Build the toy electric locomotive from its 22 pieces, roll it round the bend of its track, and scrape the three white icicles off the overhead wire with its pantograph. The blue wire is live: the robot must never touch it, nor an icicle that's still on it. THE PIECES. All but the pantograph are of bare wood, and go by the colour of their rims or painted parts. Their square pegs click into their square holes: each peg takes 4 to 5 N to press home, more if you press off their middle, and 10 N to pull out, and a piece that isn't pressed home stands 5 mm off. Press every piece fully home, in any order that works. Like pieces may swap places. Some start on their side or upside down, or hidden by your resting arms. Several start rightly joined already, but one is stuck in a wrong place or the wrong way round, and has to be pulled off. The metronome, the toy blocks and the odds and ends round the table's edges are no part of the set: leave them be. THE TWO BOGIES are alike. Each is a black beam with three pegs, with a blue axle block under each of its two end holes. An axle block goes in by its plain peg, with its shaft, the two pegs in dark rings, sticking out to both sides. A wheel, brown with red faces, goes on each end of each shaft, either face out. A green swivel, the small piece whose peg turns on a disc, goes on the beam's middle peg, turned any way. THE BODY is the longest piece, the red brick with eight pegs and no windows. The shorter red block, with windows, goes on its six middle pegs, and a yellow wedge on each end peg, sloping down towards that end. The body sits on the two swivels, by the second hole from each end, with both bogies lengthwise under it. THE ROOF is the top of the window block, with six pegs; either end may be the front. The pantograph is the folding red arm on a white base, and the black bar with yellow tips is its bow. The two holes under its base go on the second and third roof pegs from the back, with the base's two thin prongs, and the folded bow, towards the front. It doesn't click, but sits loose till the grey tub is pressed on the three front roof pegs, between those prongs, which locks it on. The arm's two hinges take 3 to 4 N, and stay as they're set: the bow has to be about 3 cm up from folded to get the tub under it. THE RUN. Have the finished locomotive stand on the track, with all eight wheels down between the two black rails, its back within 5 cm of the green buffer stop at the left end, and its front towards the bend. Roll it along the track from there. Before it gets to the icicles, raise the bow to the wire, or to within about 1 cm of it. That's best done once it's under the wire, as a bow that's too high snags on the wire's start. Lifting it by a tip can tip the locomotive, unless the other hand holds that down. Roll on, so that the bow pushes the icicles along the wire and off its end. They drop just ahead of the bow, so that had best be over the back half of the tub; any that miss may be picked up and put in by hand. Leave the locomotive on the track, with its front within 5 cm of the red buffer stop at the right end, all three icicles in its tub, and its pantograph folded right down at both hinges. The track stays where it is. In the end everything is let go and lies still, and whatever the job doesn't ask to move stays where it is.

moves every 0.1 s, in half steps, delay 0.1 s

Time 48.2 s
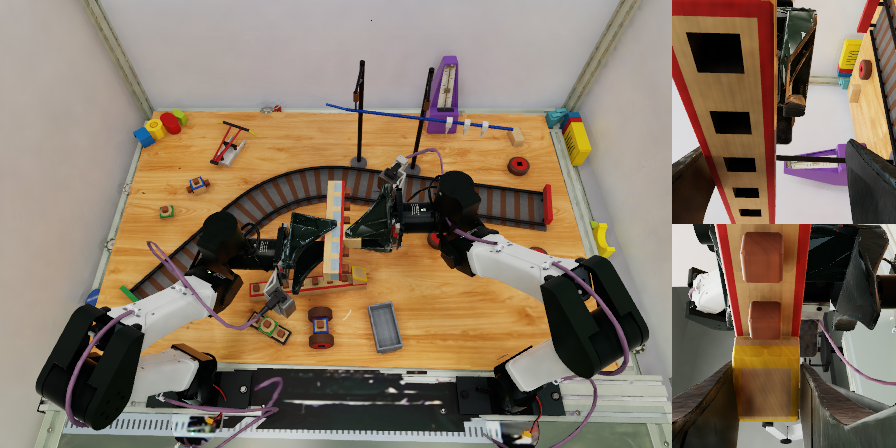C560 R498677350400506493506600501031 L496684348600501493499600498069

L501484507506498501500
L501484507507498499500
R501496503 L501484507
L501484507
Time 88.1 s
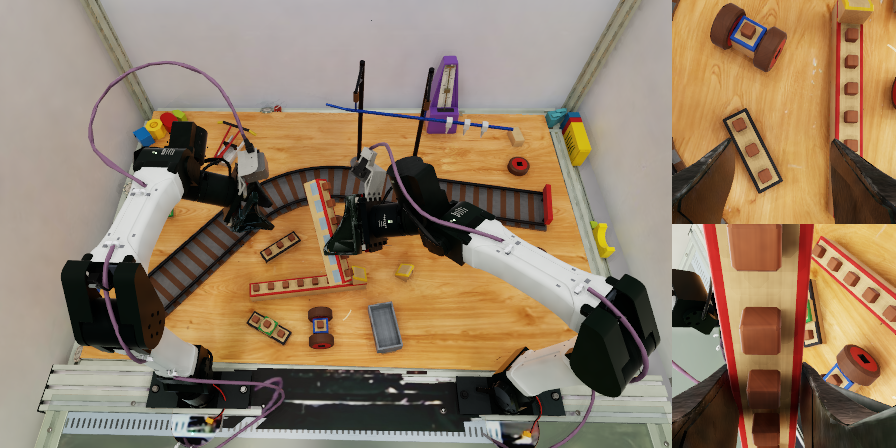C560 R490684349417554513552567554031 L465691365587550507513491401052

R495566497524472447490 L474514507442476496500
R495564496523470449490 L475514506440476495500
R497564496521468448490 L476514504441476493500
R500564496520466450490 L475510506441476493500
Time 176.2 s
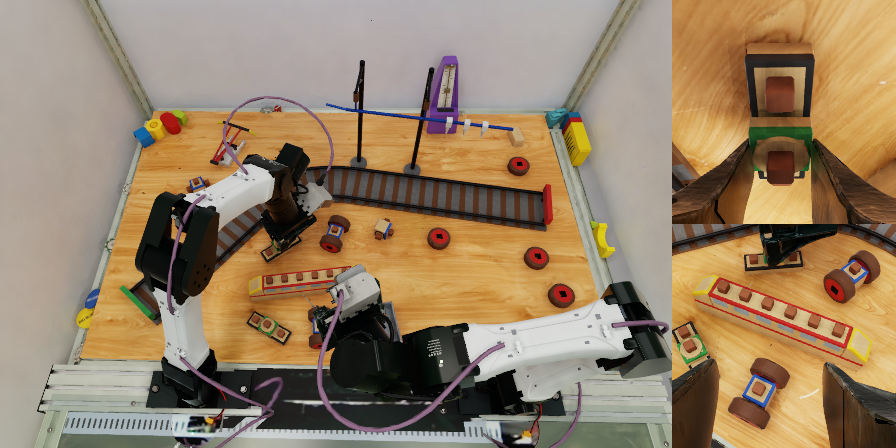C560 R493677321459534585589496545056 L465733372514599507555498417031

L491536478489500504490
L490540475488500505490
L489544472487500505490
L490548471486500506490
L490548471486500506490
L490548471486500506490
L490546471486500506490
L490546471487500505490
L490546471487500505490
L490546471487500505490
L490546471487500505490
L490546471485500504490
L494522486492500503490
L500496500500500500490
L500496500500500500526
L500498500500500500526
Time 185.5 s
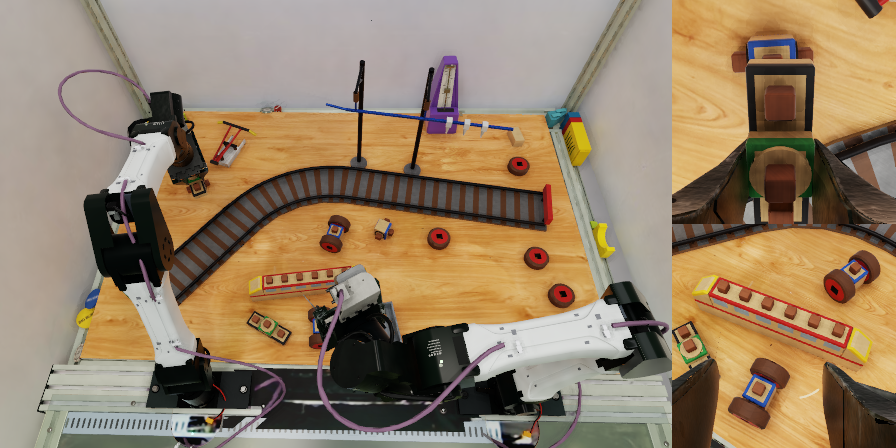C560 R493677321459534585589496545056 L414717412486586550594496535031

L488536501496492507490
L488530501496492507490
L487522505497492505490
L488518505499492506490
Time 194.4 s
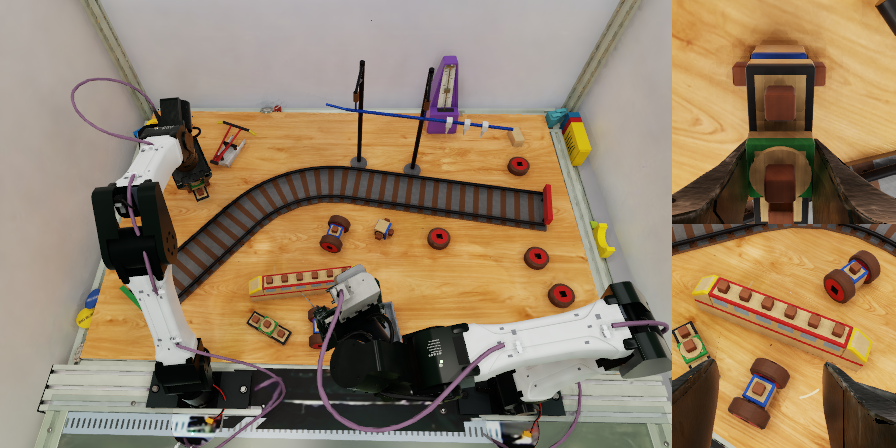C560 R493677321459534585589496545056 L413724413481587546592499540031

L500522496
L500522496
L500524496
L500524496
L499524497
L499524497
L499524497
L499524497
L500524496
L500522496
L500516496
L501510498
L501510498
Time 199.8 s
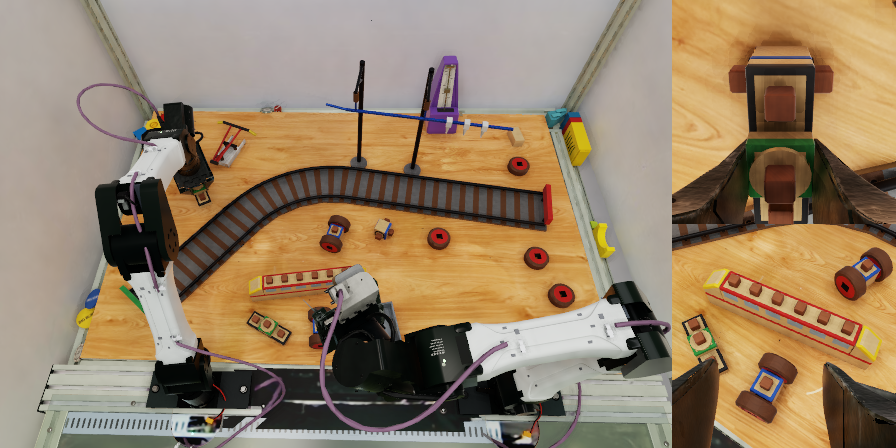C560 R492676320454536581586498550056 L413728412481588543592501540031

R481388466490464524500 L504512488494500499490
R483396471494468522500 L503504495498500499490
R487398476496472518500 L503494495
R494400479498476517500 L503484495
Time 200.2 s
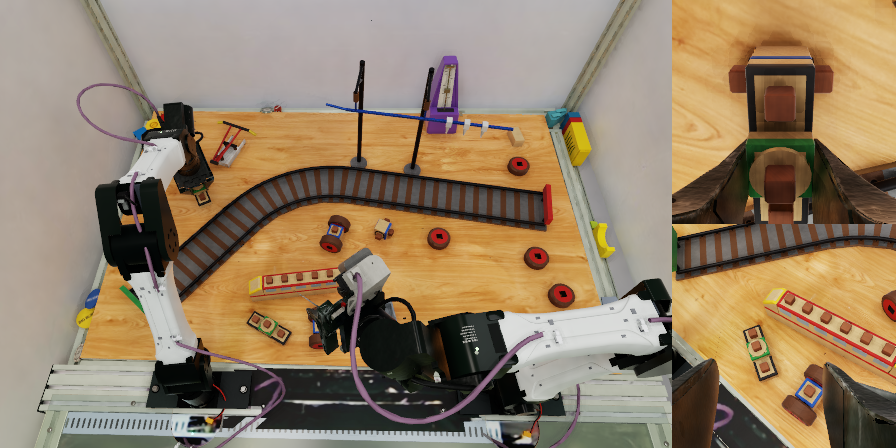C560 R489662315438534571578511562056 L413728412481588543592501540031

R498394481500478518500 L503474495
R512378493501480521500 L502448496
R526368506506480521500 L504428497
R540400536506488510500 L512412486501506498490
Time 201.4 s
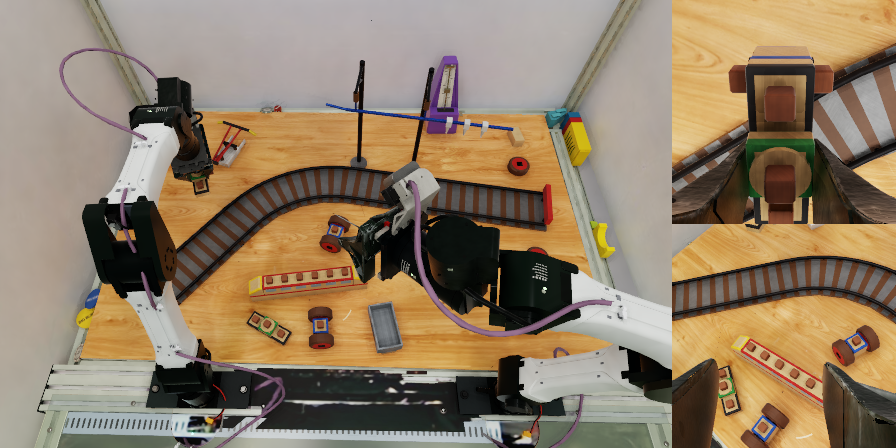C560 R503642335439530573579510561056 L422705403489589545597501522031

R550560547498506472500 L564490433501542498490
R551564545495506473500 L565484441504544497490
R554564544494506475500 L565482445506544496490
R558564540492508476500 L566484448508544497490
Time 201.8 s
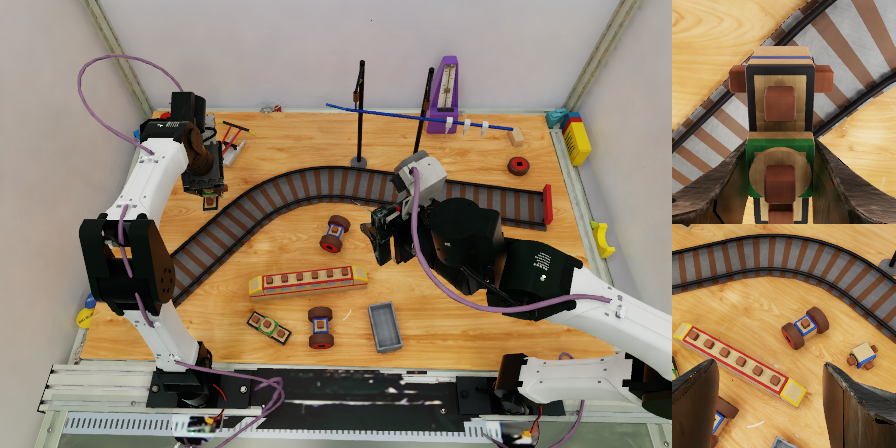C560 R511650344450538578584501554056 L431706392497590543600502504031

R561562534492506476500 L564488447508542497490
R560560532491506478500 L564490447508542497490
R564562529489506477500 L564490447509542495490
R565564526488508479500 L564490447507542495490
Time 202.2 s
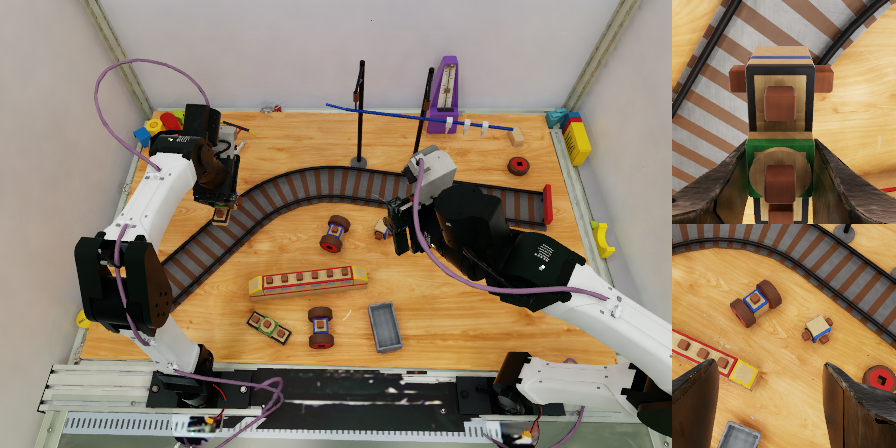C560 R522658352461546580588494546056 L439705384505590543599501484031

R565564523488508479500 L564492447507542495490
R567566517486506480500 L564492447507542495490
R569564514485506481500 L564494442507542495490
R572562513484508483500 L564494442507542495490
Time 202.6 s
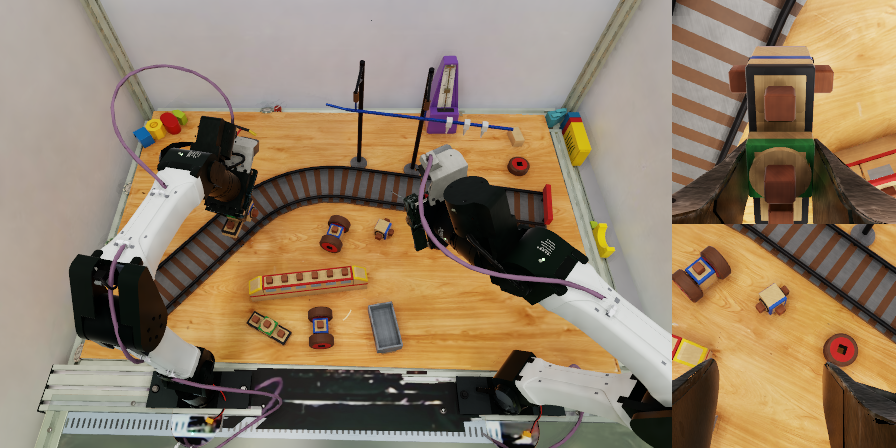C560 R533668357474555580591488539056 L448705375514590542594501466031

R571562506483508485500 L564494442505542494490
R571562501483506485500 L567496441505542494490
R568562498482506487500 L564498442504542495490
R566562492481506488500 L566502434503544495490
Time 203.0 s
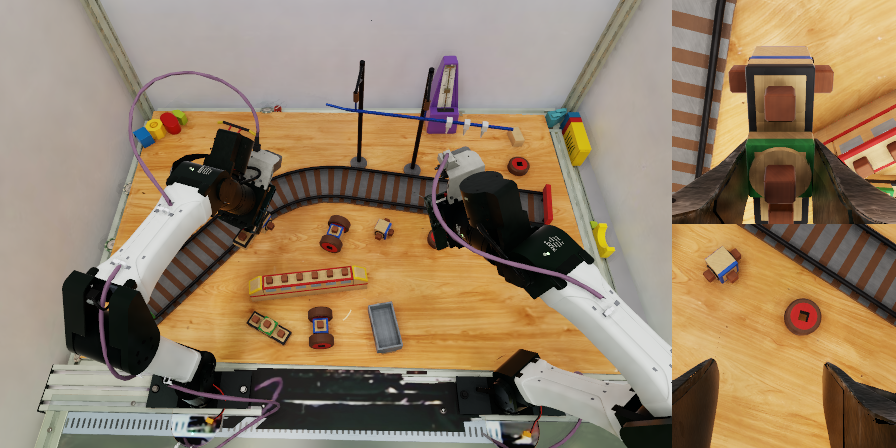C560 R546677360485562577594484531056 L456704367522589540586501449031

R565560490480506490500 L568500429503546495490
R550550489484502492500 L558500437503540495490
R540542486485502495500 L559500433503542495490
R532538485487500496500 L560502432503542495490
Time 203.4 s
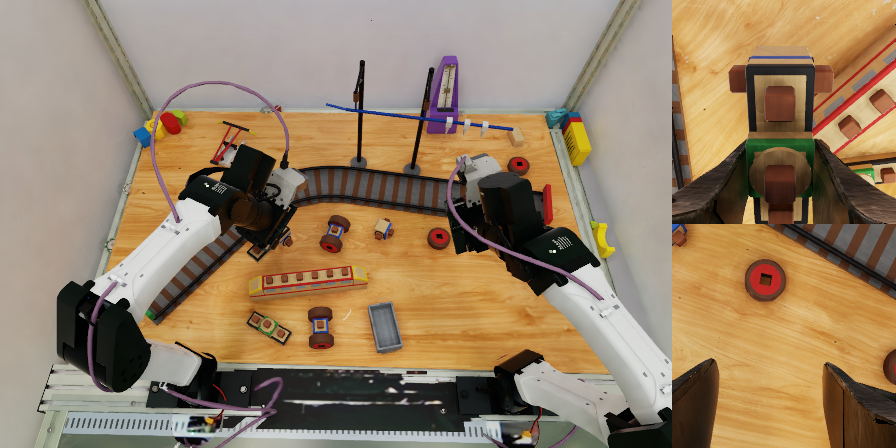C560 R557684360495569572595481525056 L465704358531588536574502432031

R525532486488498496500 L553504437501538494490
R515524487492496498500 L558504433501540494490
R503514490496494500500 L560502432501542494490
R497508492497494501500 L553504437501538494490
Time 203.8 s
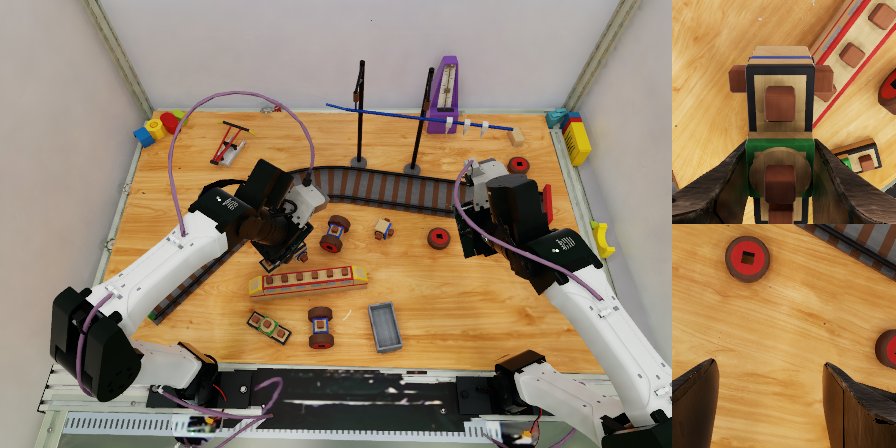C560 R561688359498573569595480524056 L473704350537588530560502420031

R496508494497494501500 L558502433501540494490
R498508495 L558502433501540494490
R498508495 L551502441501536494490
R498508495 L559504435502540492490
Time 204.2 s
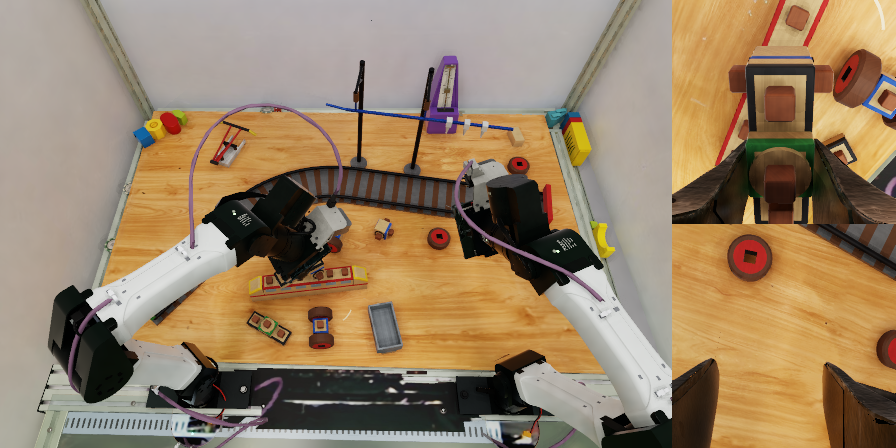C560 R561688359497573569595481524056 L482704340542588523544502410031

R498508495 L559504435502542492490
R498508495 L553504442502538492490
R498506495 L560512436502540492490
R497504496 L560522438500540491490
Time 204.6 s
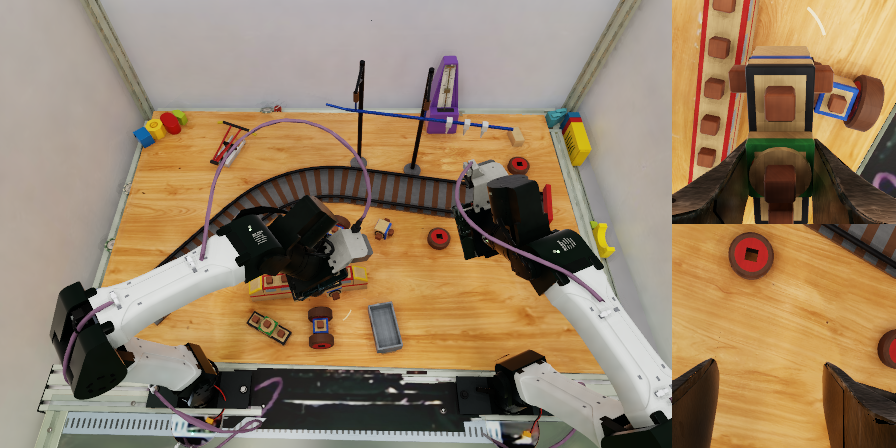C560 R561689359496573568595481526056 L489703332547587515526503403031

L557526443499538493490
L546542451498532495490
L536548464498524495490
L528552471499518493490
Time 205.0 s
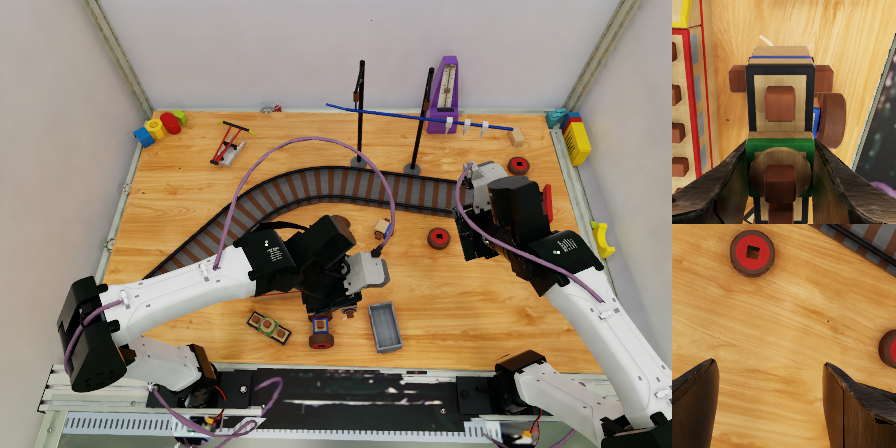C560 R561689359496573568595481526056 L495706324550586508510503401031

L526546475499516493490
L524530483499512493490
L520526487499510493490
L514524489499508493490
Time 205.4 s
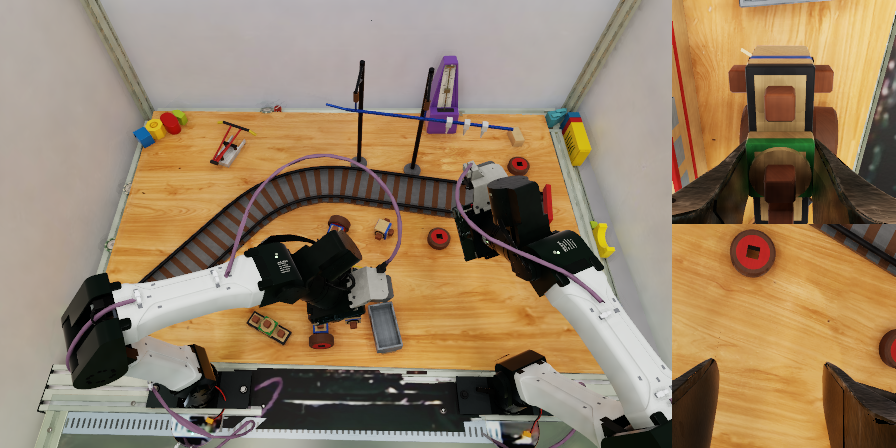C560 R561689358496573568595481526056 L497712322550586506505504400031

L509530487498508495490
L507530486497508496490
L507528486497506496490
L508528488496506494490
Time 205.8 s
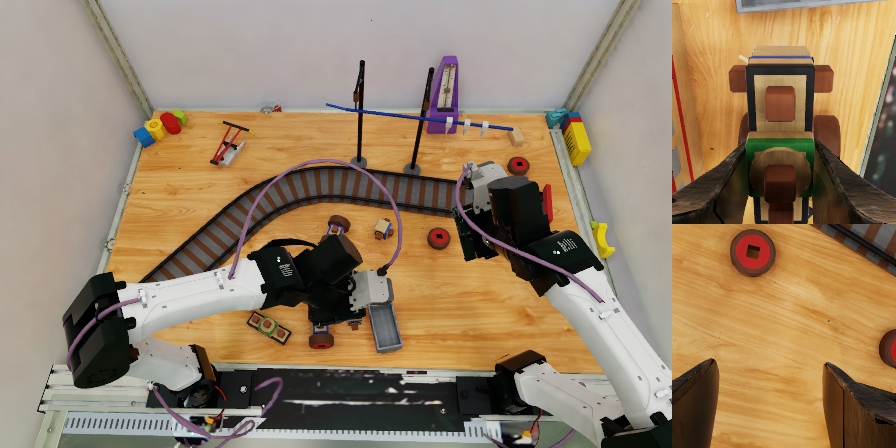C560 R561689358496574568595481526056 L498715322551586506505504400031

L506526487495506496490
L506520487495506496490
L507512490497506496490
L505510489497506496490
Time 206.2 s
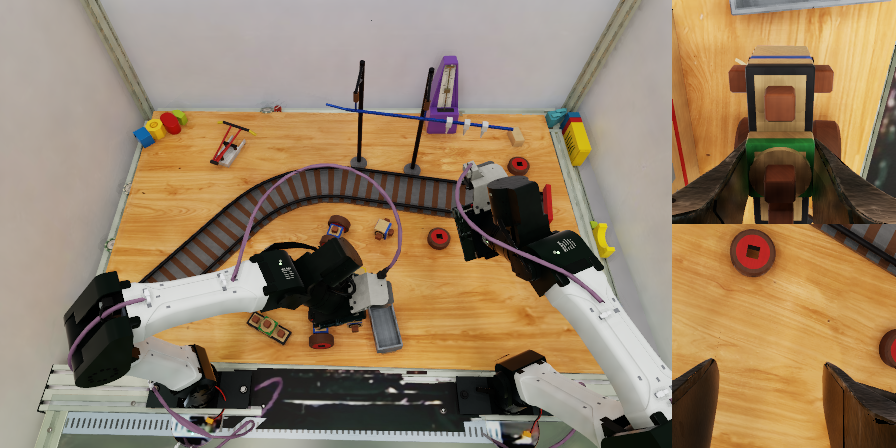C560 R561689358496574568595481526056 L498717322551586506504504400031

L505510489497506496490
L504512488497506496490
L504512488497506496490
L504512488497506496490
L504510488497506496490
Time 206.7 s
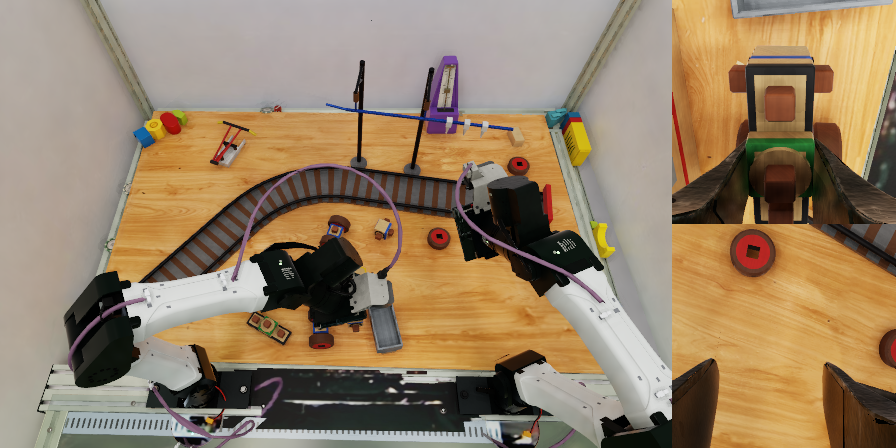C560 R561689358496574568595481526056 L498717322551586506504504400031

L504510488497506496490
L504510488497506496490
L502510487496506498490
L502510487496506498490
L502510487496504498490
L503508490496504498490
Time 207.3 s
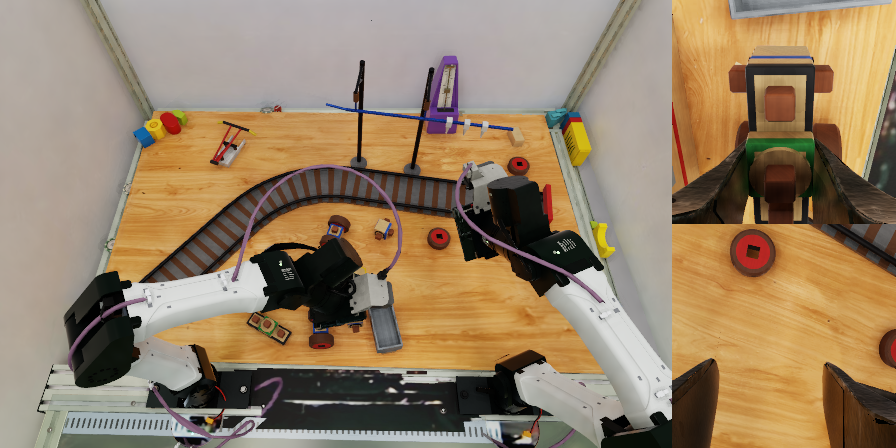C560 R561689358496574568595481526056 L498717322552585506504504400031

L503508490
L503506490
L503506490
L503508490
L503508490
L503506490
L503506490
L503506490
L503506490
L503508490
L503506490
L502506492
L503504495
L502504496
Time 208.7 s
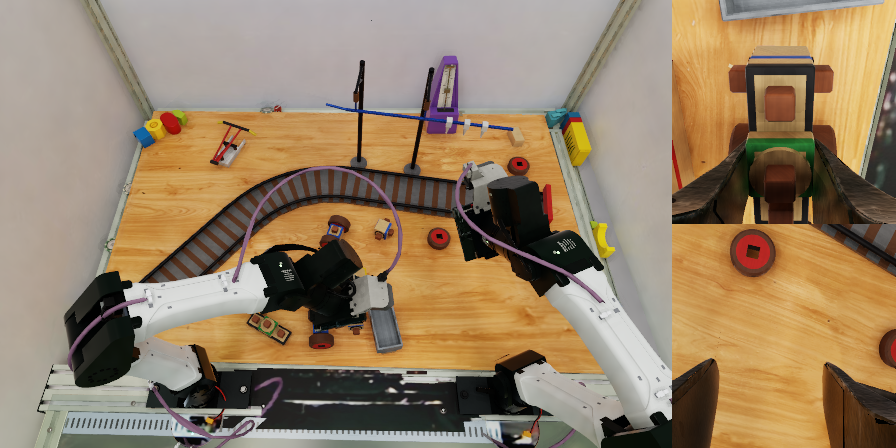C560 R561689358496574568595481526056 L498718321552585504503503400031

L500504496
L499504497
L499504497
L502502496
L499502497
L499506497
L496510498497502501490
L496512500496502503490
L496514500
L495516502497502505490
L493514501497500505490
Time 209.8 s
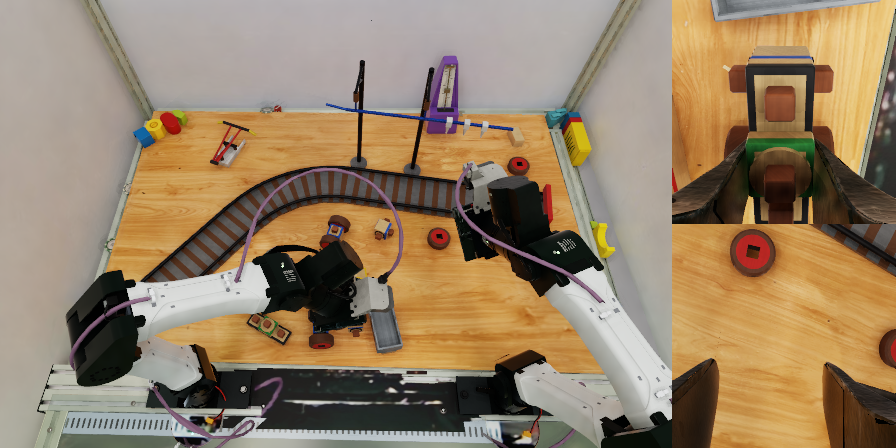C560 R561689358496574568595481526056 L498719320551586503501502400031

L495512502
L495506502
L495504502
L495502502
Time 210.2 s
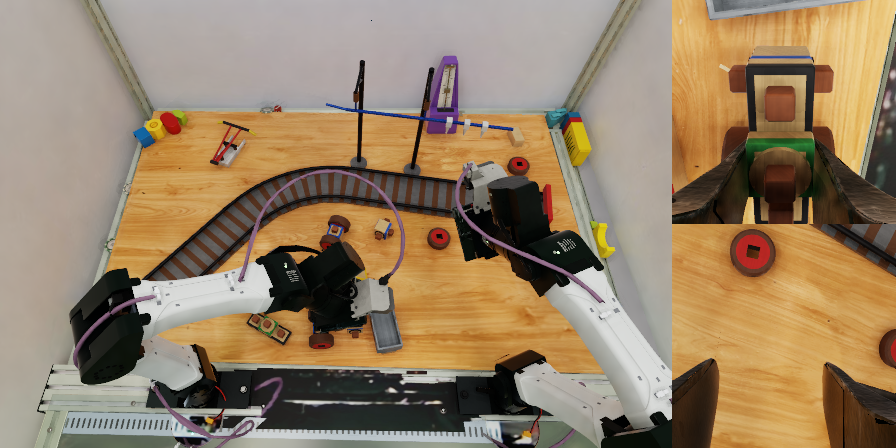C560 R561689358496574568595481526056 L498721320550587502501502400031

L495502502
L495504502
L495502502
L495502502
L495504502
L495502502
L495502502
L495502502
L495502502
L495502502
L495502502
L495502502
L495502502
L496502500
L496502498
L497504496
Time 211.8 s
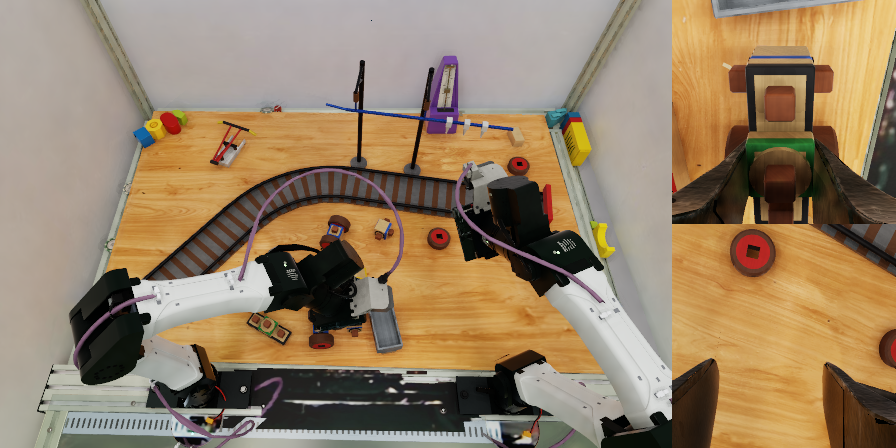C560 R561689358496574568595481526056 L498721321550587502501502400031

L497502496
L497502496
hold
hold
L497500501
L496500503
L496500503
L496500503
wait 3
L497504501499498502490
L497508501498498504490
L498514499497498505490
L498518499496498507490
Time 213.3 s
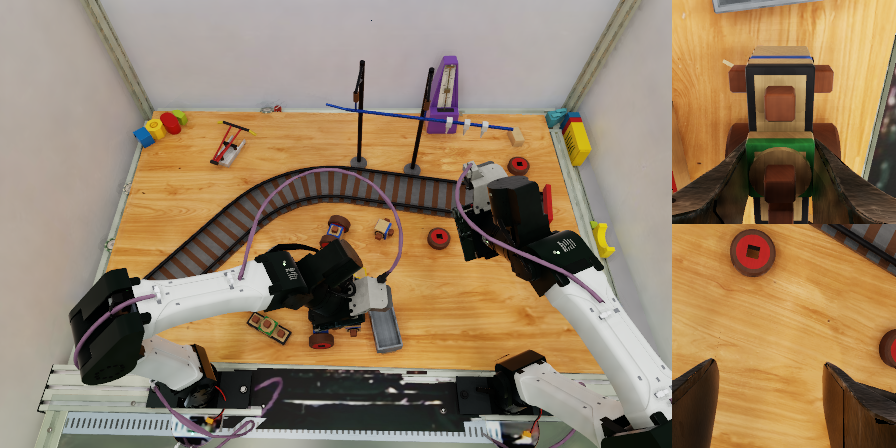C560 R561689358496574568595481526056 L497721321549587502501501400031

L496518498496498507490
L496516498496498507490
L498516499497498505490
L498516499497498505490
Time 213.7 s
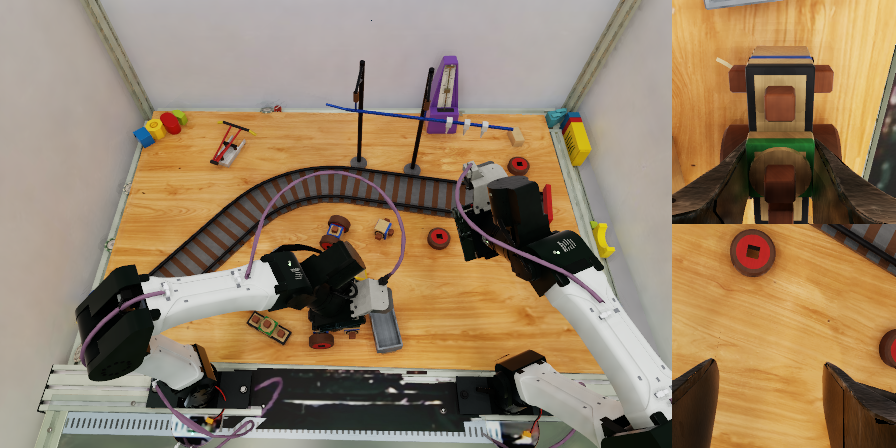C560 R561689358496574568595481526056 L497723321547588500501500400031

L498510499
L500502500
hold
hold
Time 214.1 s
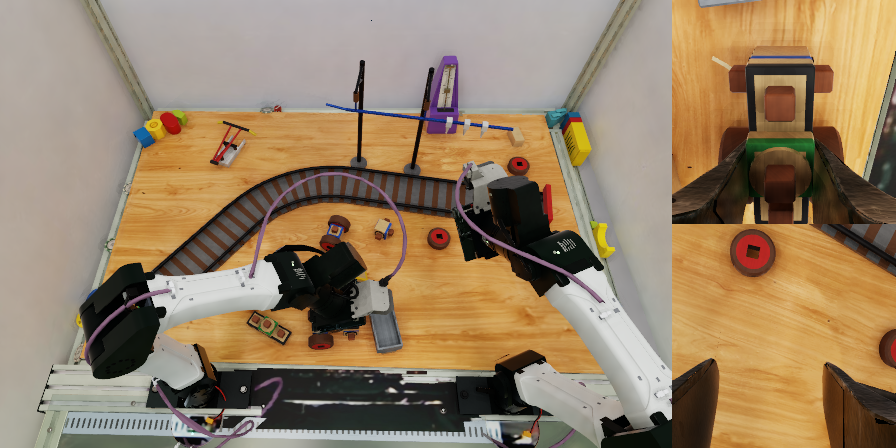C560 R561689358496574568595481526056 L496725321545589500501499400031

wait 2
L500500500501498498490
L500500500503498495490
L495508497501498498490
L489514495499498502490
L482520491497498505490
L477526489496498509490
L473530487495498511490
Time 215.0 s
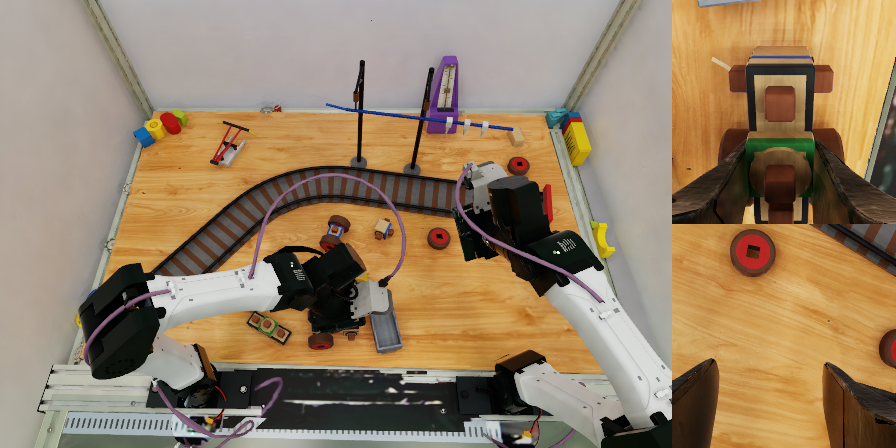C560 R561689358496574568595481526056 L496725321546589500501499400031

L469532485494498513490
L472530484494498513490
L469534482493498514490
L465538481492498516490
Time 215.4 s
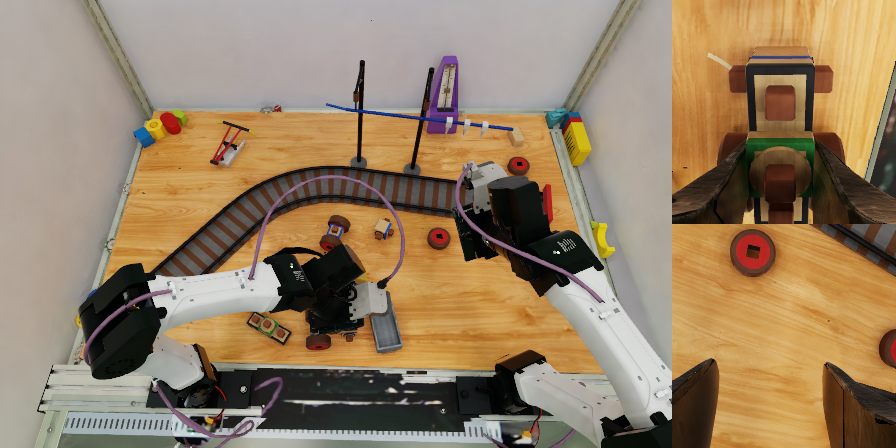C560 R561689358496574568595481526056 L495726320545589500502499400031

L461542479491498518490
L461542479491498518490
L463540480491498518490
L463540480491498518490
L461540479491498518490
L463540480491498518490
L461540479491498518490
L461540479491498518490
L461540479491498518490
L461540479491498518490
L458542477489498522490
L452546474489498523490
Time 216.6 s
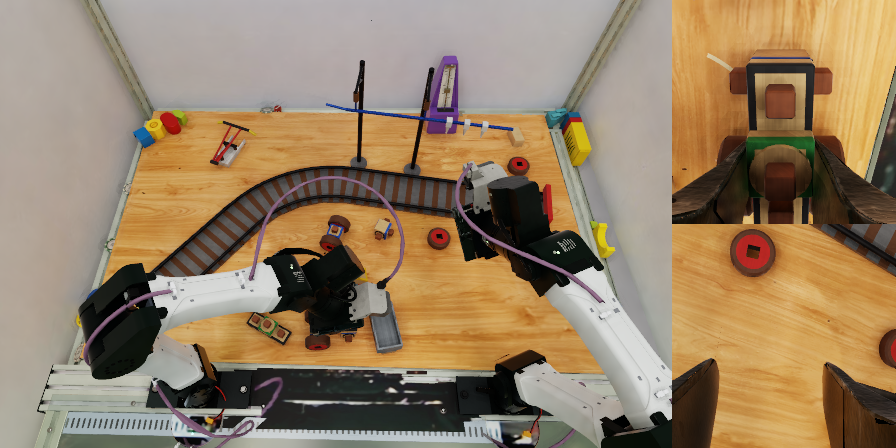C560 R561689358496574568595481526056 L496727320545589500502499400031

L449550473488498525490
L443554470487498527490
L443554472487498527490
L445552471487498527490
L444552473487498527490
L446550474487498527490
L446550474487498527490
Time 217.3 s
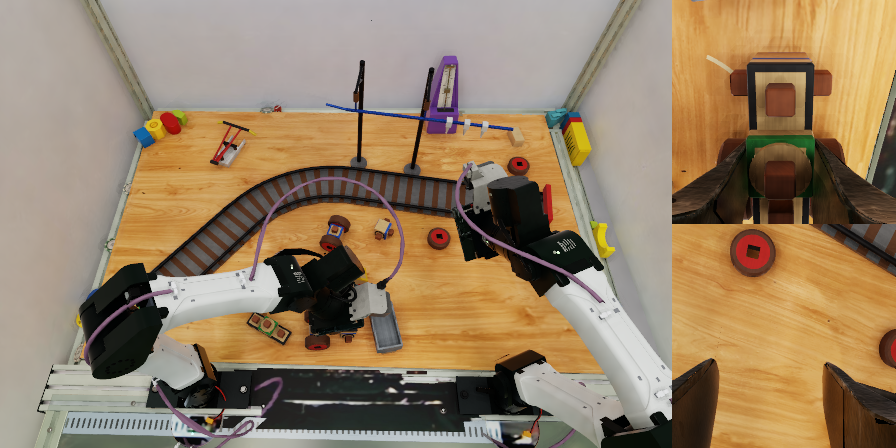C560 R561689358496574568595481526056 L496727320545589500502499400031

L446550474487498527490
L446550474487498527490
L446550474487498527490
L446550474487498527490
L441552471486498529490
L437556469485498531490
L434560467484498532490
L434560467484498532490
L434560467484498532490
L434558467484498532490
L434560467484498532490
L434560467484498532490
L434560467484498532490
L434558467484498532490
L434558467484498532490
L444548473487498527490
L455538478489500522490
L466526483492500516490
L477516489495500511490
L487506494497500505490
L498496499499500502490
L496496498
L496498498
L496498498
L496498498
L495498497
L495498497
L496498498
L496498498
L496498498
L496498498
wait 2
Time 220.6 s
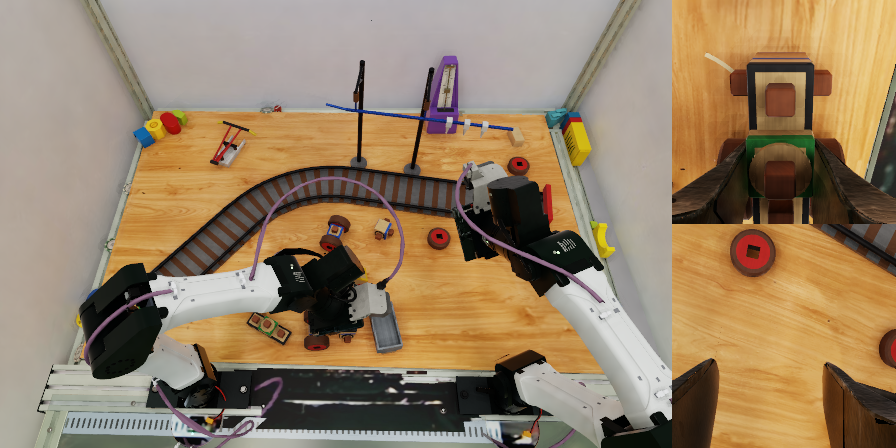C560 R561689358496574568595481526056 L495727320544590499502499400031

hold
hold
hold
hold
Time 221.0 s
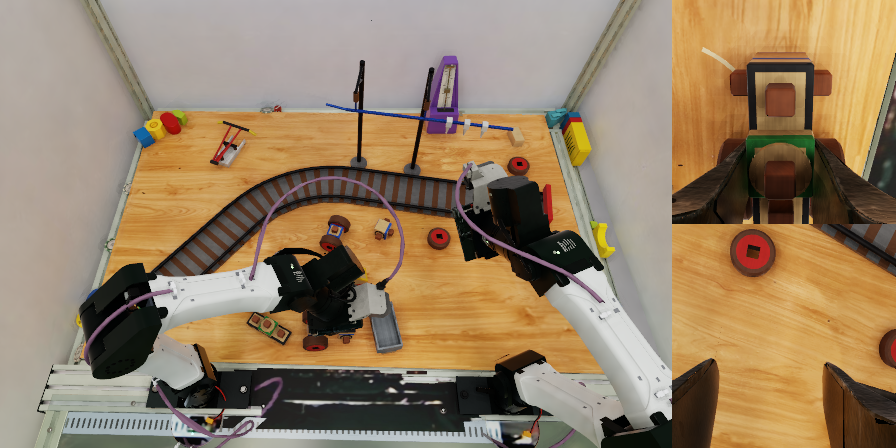C560 R561689358496574568595481526056 L495727320543590499502498400031

hold
hold
hold
hold
hold
L504498502
hold
hold
hold
L502500501
L500500500
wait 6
R499510506495492488520
R496520513491482478520
R493528519485472466515
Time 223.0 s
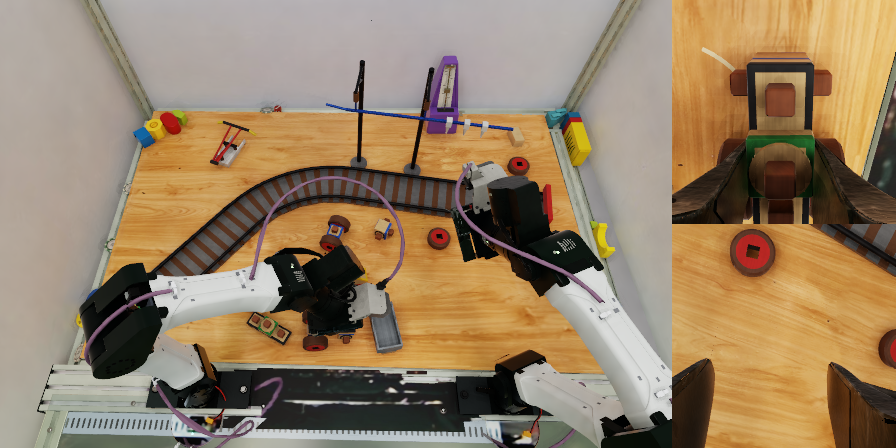C560 R561690359496574567594480527067 L495727320543590499502498400031

R492530521484466461500
R492520521486462460500
R496512522488460461500
R498512521486460460500
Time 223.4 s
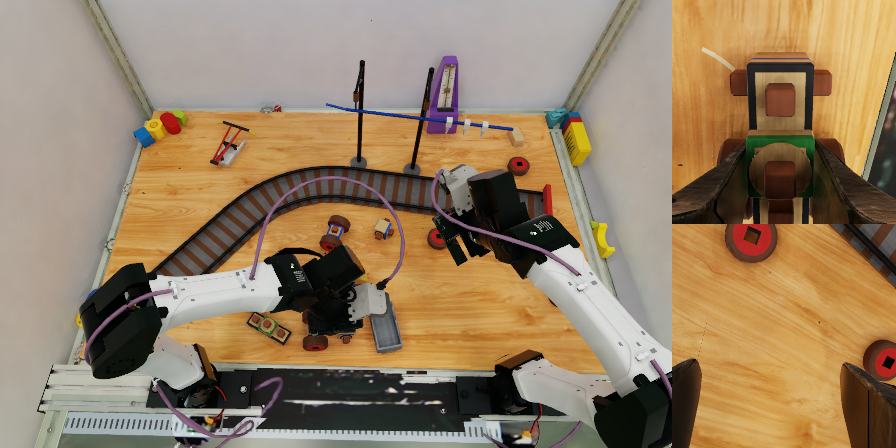C560 R559697361499580560585469543075 L495727320543590499502498400031

R499516520485460459500
R497520516483458458500
R497520514482456460500
R501518516484456461500
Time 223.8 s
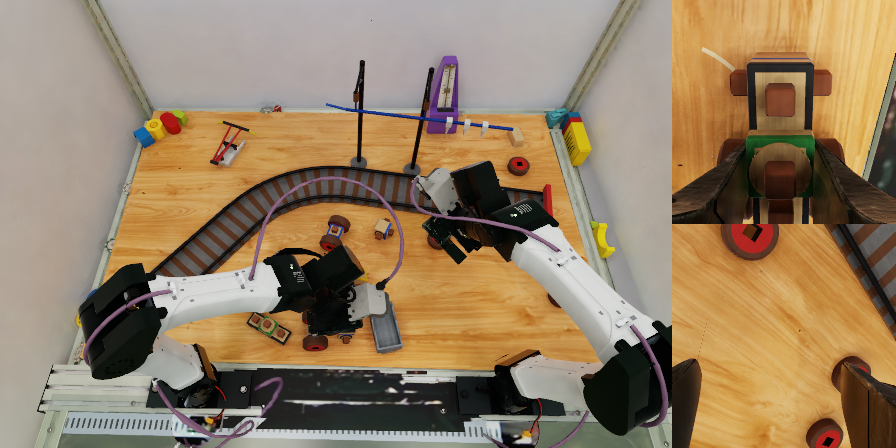C560 R557701364502584554569460561075 L495727320544590499502498400031

R502518519484456461500
R500518518483456463500
R498518517481454462500
R499520515480454463500
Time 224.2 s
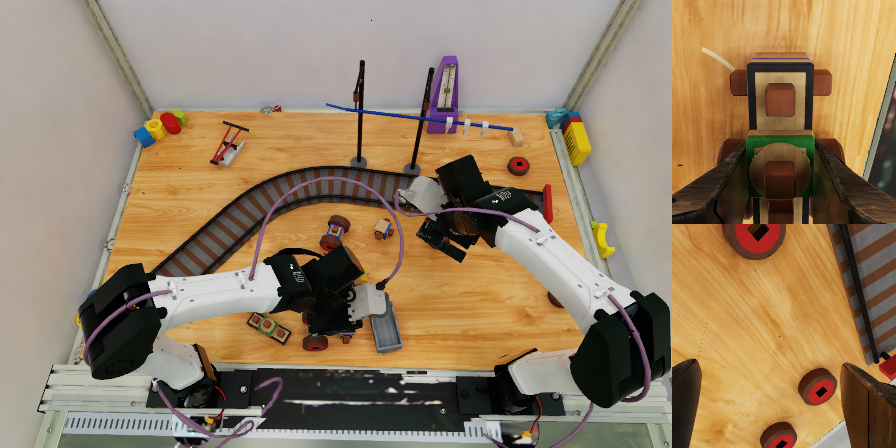C560 R555706367505588547548456576075 L495727320544590499502498400031

R499520515478452463500
R500520513477452464500
R500520513477452466500
R500520513477452466500
